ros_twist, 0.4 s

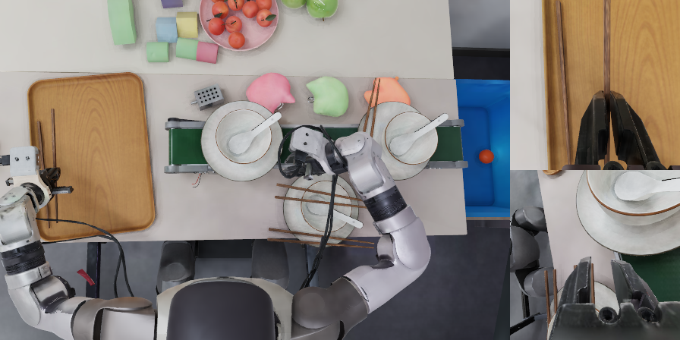R 260 -132 145, -11 64 -76, 92 -22 -32, 17. L 260 364 60, 52 -2 -85, 8 -99 8, 4. Camera 162 1 934, 12 -8 -99, 0 -100 8

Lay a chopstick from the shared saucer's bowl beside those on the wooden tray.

right_twist: {linear: {x: -0.031, y: -0.030, z: -0.038}, angular: {x: -0.14, y: 0.10, z: 0.15}}
right_gripper: {position: 0.019}
left_twist: {linear: {x: -0.016, y: 0.028, z: -0.025}, angular: {x: 0.05, y: 0.08, z: 0.05}}
left_gripper: {position: 0.000}
